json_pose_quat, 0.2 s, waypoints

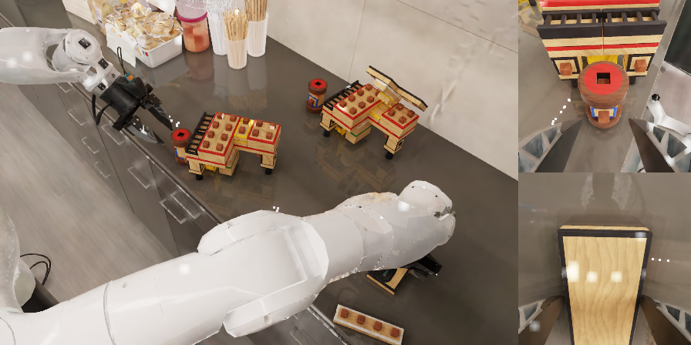R 610 -356 17, 26 3 -97, -12 99 0, 63. L 439 222 80, 34 -62 -71, -88 -48 0, 43. Camera 133 -458 807, 42 46 -78, 74 -67 0
{"right": {"position": [0.610, -0.356, 0.017], "rotation": [0.130, -0.061, 0.990, 0.008], "gripper": 0.063}, "left": {"position": [0.439, 0.222, 0.080], "rotation": [0.195, 0.795, -0.470, 0.329], "gripper": 0.043}}

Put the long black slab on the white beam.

{"right": {"position": [0.611, -0.355, 0.019], "gripper": 0.022}, "left": {"rotation": [0.195, 0.795, -0.470, 0.330], "gripper": 0.044}}
